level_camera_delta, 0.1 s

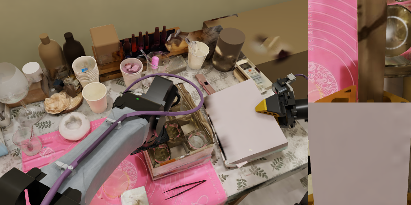R 305 616 400, -92 37 12, 38 92 8, 48. L -29 604 307, -7 95 30, 94 -3 34, 4. Camera 693, 0 82 58, 100 0 0

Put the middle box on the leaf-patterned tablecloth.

R499507499498501502515 L493520491494501506515
